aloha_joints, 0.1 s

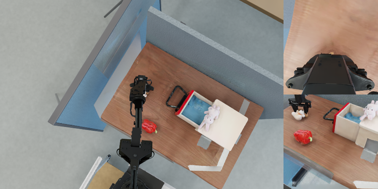R joints 31 39 -10 -2 58 6, 359 214 21, 1 -1 -100, 44 -90 1, 36. Camera 228 127 1125, 10 7 -99, 58 -81 0
[0.547, 0.678, -0.175, -0.035, 1.013, 0.104, 0.70]

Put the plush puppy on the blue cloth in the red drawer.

[0.540, 0.674, -0.173, -0.033, 1.023, 0.101, 0.00]
